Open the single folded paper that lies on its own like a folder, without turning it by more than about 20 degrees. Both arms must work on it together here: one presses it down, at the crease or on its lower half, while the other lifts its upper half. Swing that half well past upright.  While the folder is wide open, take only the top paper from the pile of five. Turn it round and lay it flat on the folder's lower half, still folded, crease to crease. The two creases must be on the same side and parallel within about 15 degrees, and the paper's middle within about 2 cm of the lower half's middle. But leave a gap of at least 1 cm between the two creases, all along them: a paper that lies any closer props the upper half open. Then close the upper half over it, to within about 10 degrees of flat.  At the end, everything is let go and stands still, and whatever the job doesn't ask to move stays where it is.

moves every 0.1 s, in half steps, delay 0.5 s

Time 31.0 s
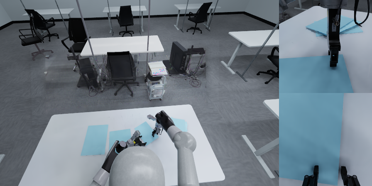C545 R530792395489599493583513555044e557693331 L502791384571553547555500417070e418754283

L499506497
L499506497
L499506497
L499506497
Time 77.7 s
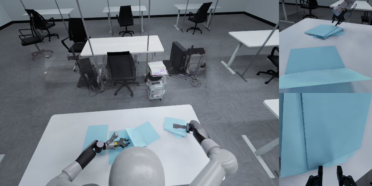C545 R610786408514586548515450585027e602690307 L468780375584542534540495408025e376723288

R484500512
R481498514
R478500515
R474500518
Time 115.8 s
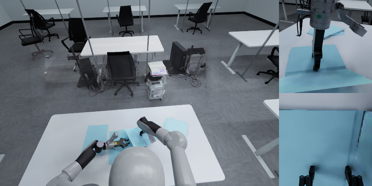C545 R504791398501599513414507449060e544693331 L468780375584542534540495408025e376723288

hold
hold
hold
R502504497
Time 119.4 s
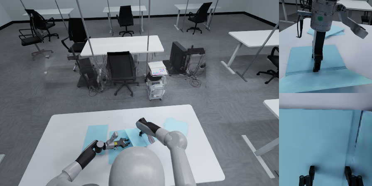C545 R503791398502599515415510449060e544692331 L468780375584542534540495408025e376723288

R500498500500500500491
R498500499500500500493
hold
hold
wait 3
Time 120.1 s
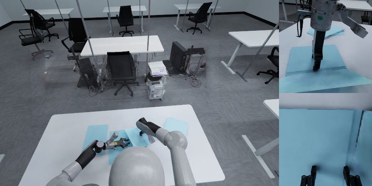C545 R503791398502599515415510449052e544692331 L468780375584542534540495408025e376723288

hold
hold
hold
R496500500498500503500
R490502497497500505500
R496502500
R497504501
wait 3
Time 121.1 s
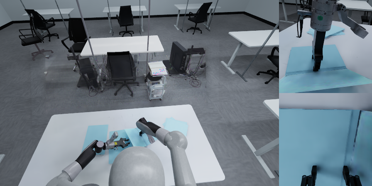C545 R502791398501599515415509449051e544692331 L468780375584542534540495408025e376723288

hold
R503500502
R505500503
R507500504
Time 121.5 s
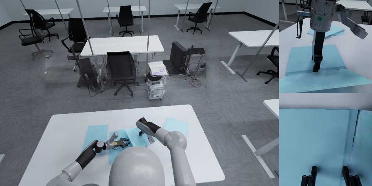C545 R501791398500599514414507449051e544693331 L468780375584542534540495408025e376723288

R509500505
R508500502
R506500501
R504500500
hold
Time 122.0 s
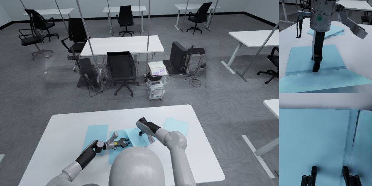C545 R501791398500599514414507449051e544693331 L468780375584542534540495408025e376723288

hold
hold
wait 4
R501498503
hold
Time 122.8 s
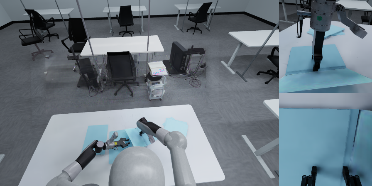C545 R502791398500599514414507449051e544693331 L468780375584542534540495408025e376723288

R502498501
R502498501
R503498502
R505500503
R505500503
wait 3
R502500501
R503500502
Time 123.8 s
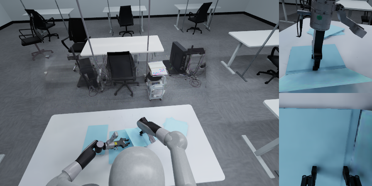C545 R503791399500599514415507449051e544693331 L468780375584542534540495408025e376723288

R505500503
R505500503
hold
hold
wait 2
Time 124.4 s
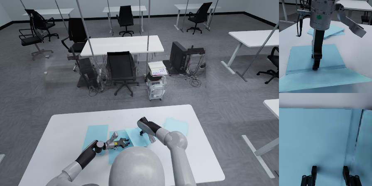C545 R504791399500599514414507449051e544693331 L468780375584542534540495408025e376723288

R500488500500500500469 L502498501
R500476500500500500469 L505496503
R516470504498502515478 L507496504
R535474508500502530494 L509494505
R560480515499504534500 L509494505
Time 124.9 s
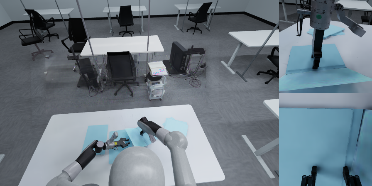C545 R504791399500599514414507449051e545693331 L468780375584542534540495408025e377723288

R559484510498504536500 L509494505
R557490509497504535500 L507496504501502498500
R559494510498504533500 L507496504
R558504512498504533500 L506496506
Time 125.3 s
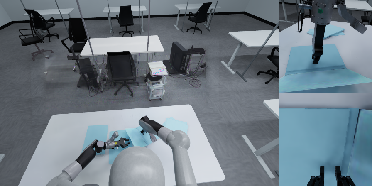C545 R506788399493599513414501449021e550690331 L469780375584542534540494408025e377723289

R559514510498504533500 L507496504
R537522507499504518500 L507496504
R517526503 L507496504
R496516500 L507496504
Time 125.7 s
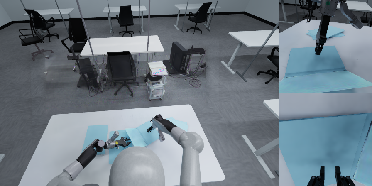C545 R516785401468594511416478450020e566689329 L470779376585541534539494408025e377724289

R494510499 L507496504
R494506499 L513480510
R496504500 L520466513
R496504500 L532450520
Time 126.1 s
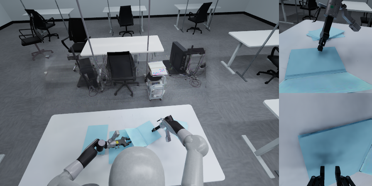C545 R526787403453588511420463453020e573693327 L471778377585541534539494408025e378724290

R494504499 L541444525
R494504499 L550444530500500500500
R494504499 L555450533499500502500
R497502498 L545460525
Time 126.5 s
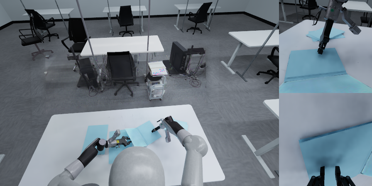C545 R525789403453587512420463453020e572695327 L473776378584542533539494408025e379724292

R497502498 L547470526500502500500
R497502498 L553478532498500503500
R497502498 L549480527
L551488528499500502500
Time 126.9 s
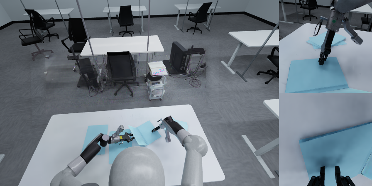C545 R525789403453587512420463453020e572695327 L481767383584543533540494408025e382724297

L556500536496500507500
L555496529497502505500
R504490497 L554502530500498504500e555512533
R509478496 L555518533501496507500e561514530
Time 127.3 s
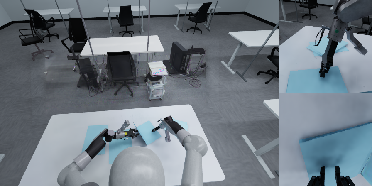C545 R525789403453587512420463453020e572695327 L491762388583544533539493408025e388725304

R514474499 L554514526499498506500
R539470496 L544520524499496506500
R559468485 L541526525501494507500
R574466482 L546532521501494507500
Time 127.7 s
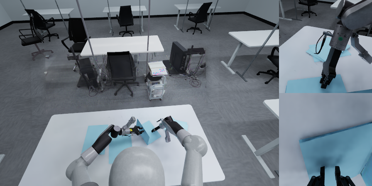C545 R525789403453587512420463453020e572695327 L500761393582547531539492408025e396726311

R552472490 L533520514502496505500
R550476489 L533526502502498505500
R556474481 L538538498501496507500
R569474479 L546544491499496506500
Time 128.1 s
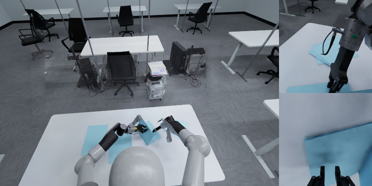C545 R529786400453588510420463452020e576691326 L510766400578552534543494410025e408728317

R546478487e538494473 L533530491
R535480490e533498475 L524530490501498503500
R530480487 L520534493
R532480488 L523536488501498503500
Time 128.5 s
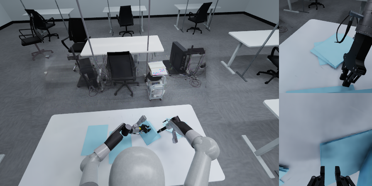C545 R540782396453588510420463452020e584687321 L517771402575555538547497412025e415729319

R527480492 L518528492
R516486495 L513516493
R513488498 L506516497502498501500
R511488497 L505516498
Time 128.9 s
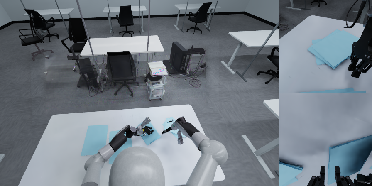C545 R549779393453588511420463452020e591685316 L523777401573556539549498413025e421731319

R513488498 L507518495
R513490498 L505516498
R510490499 L503512499
R506492501 L503514499
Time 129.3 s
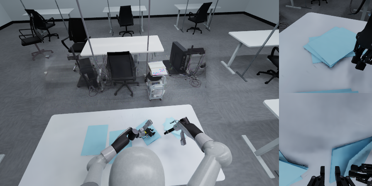C545 R553777391453588511420463452020e595684314 L527782400572557540550499413025e424733318

R503492502 L503514499
R503494502 L504514497
R503494502 L501508498
R503494502 L501504498
